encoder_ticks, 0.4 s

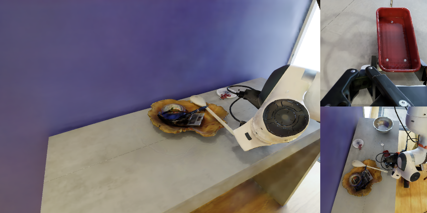R joints 21 40 29 -128 -73 111 -10, 366 219 15, 36 -63 -69, -87 -49 0, 56. Camera 136 757 436, 74 -41 -54, -50 -87 -2
2281,2503,2377,590,1217,3306,1935,56

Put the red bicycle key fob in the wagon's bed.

2270,2454,2404,570,1252,3297,1910,68
